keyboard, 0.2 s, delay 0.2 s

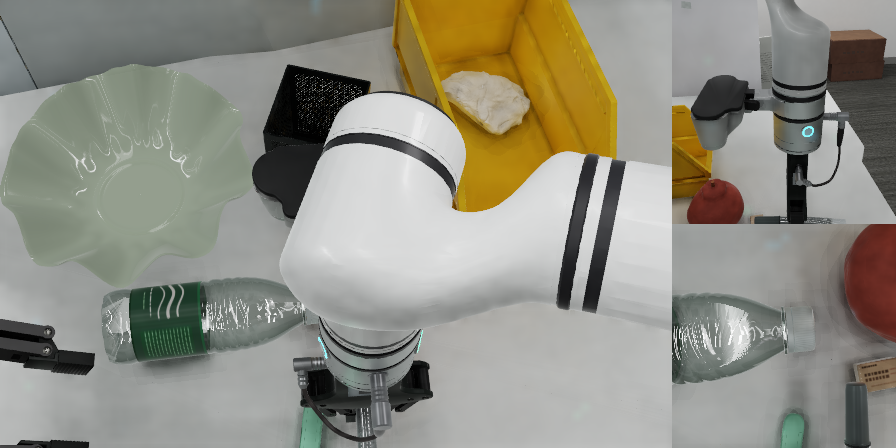R 21 616 171, 1 100 1, 100 -1 6, 13. L -149 451 126, 87 49 6, 7 0 -100, 38. Camera 666, 0 88 47, 100 0 0

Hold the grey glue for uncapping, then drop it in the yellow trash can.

R> a1 r19 q6 j1 x13 L> x1
